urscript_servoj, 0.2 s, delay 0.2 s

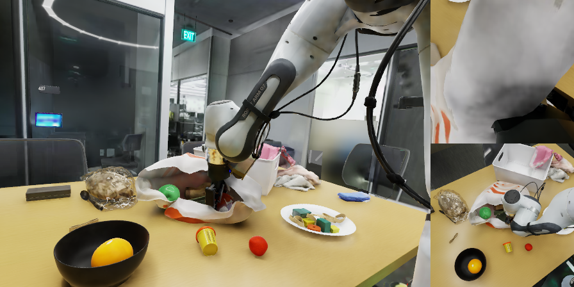R joints -12 12 2 -133 -26 150 -2, 536 -108 32, 8 -21 -97, -24 95 -22, 74. Camera 101 481 338, 62 -77 -13, -77 -63 7
servoj([-0.2051, 0.2117, 0.0433, -2.3222, -0.4478, 2.6251, -0.0395])
rq_move(40)

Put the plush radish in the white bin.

servoj([-0.1941, 0.2094, 0.0308, -2.3283, -0.4513, 2.6348, -0.0243])
rq_move(185)
